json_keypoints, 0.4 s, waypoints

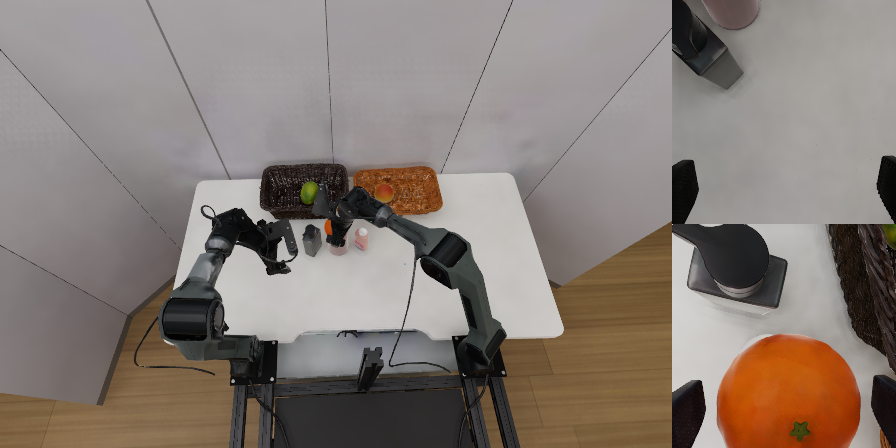R 358 57 139, 22 23 -95, 96 -24 17, 94. L 250 210 178, 6 -37 -93, -95 -30 6, 99. Camera -174 42 1078, 50 1 -87, -2 -100 -3
{"right": {"points": [331.3, 29.1, 252.7, 303.6, 71.1, 129.7, 412.7, 43.4, 148.6]}, "left": {"points": [243.3, 255.1, 289.6, 193.5, 192.6, 182.1, 306.5, 228.2, 174.6]}}

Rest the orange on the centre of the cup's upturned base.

{"right": {"points": [320.7, -7.9, 300.8, 292.2, 33.1, 177.6, 401.4, 5.6, 196.0]}, "left": {"points": [243.2, 254.9, 289.7, 193.2, 192.4, 182.2, 306.5, 228.3, 174.7]}}
